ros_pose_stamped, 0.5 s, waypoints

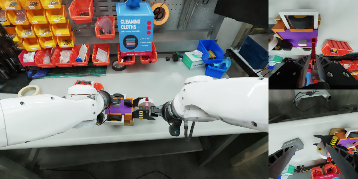R 434 -149 134, 44 5 -90, 15 98 13, 83. L 542 91 147, 69 -10 -71, 16 99 1, 11. Camera 96 17 658, 68 -8 -73, -12 -99 0
right_pose: {position: {x: 0.4335, y: -0.1487, z: 0.1335}, orientation: {x: 0.087, y: 0.970, z: 0.047, w: 0.221}}
right_gripper: {position: 0.0826}
left_pose: {position: {x: 0.5419, y: 0.0907, z: 0.1473}, orientation: {x: 0.074, y: 0.923, z: -0.025, w: 0.377}}
left_gripper: {position: 0.0114}

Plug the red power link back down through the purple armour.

right_pose: {position: {x: 0.4336, y: -0.1487, z: 0.1335}, orientation: {x: 0.087, y: 0.970, z: 0.048, w: 0.221}}
left_pose: {position: {x: 0.5410, y: 0.0911, z: 0.1388}, orientation: {x: 0.079, y: 0.924, z: -0.026, w: 0.373}}
left_gripper: {position: 0.0000}
